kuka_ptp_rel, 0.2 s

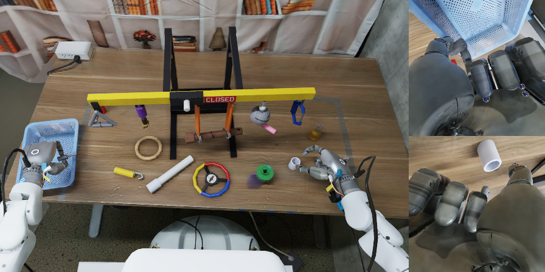R joints -101 -56 14 -114 0 -4 -7, 443 -332 78, 31 52 -80, -85 53 1, 45, tips -59 -133 237, -57 -187 236, -27 -142 137, -6 -144 132, 16 -145 128. L joints 101 38 -28 -122 50 11 -14, 426 477 105, 28 3 -96, 82 51 26, 14, tips -45 157 223, -45 180 225, -21 153 128, -1 156 123, 20 157 118. Camera 0 -1 1015, 50 1 -87, 2 -100 0

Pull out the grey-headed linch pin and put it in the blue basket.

R: GRIP(48.0)
L: PTP_REL {A1 -2.50, A2 -1.01, A3 0.06, A4 2.98, A5 -0.73, A6 1.89, A7 0.34}
L: GRIP(0.0)
